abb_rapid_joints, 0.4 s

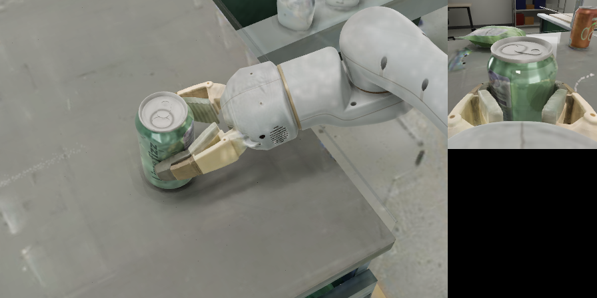R joints -14 28 14 82 72 71 -106, 547 -120 64, 23 94 -25, 97 -23 1, 66. Camera 145 1 681, 49 -25 -84, -45 -89 0
MoveAbsJ [-13.7,28.1,14.1,81.8,71.9,71.1,-106.1], vmax, fine, tool0;
g_MoveTo 66.2;

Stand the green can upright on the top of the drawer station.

MoveAbsJ [-14.3,28.3,13.3,80.6,71.5,72.7,-105.6], vmax, fine, tool0;
g_MoveTo 104.6;
